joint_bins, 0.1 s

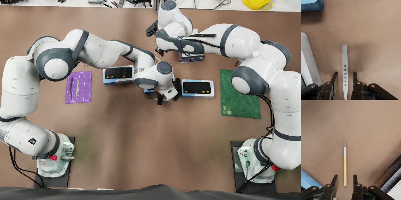R joints 41 46 1 -76 -1 122 -8, 552 -36 105, 0 -1 -100, 75 -66 1, 30. L joints -24 46 -41 -107 42 136 8, 290 -21 13, -2 1 -100, -99 10 2, 30. Camera -150 25 1118, 36 1 -93, 3 -100 0

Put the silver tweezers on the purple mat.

128 128 128 128 128 128 128 87 132 124 125 124 125 127 130 87
